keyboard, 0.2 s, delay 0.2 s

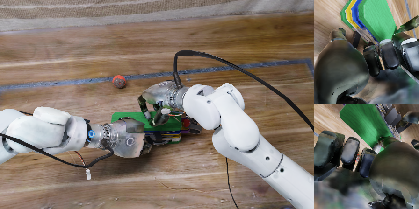R -25 785 500, -25 96 -7, 30 1 -95, 0, tips -3 -155 237, -5 -159 236, 5 -144 145, 30 -140 147, 46 -147 132. L -77 828 451, -8 80 60, 99 0 13, 57, tips -52 132 236, -51 201 234, -22 150 141, 1 149 140, 15 160 128. Camera 881, 0 82 57, 100 0 0

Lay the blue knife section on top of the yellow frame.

R> d2 f1 L> a17 f1 s12 x1
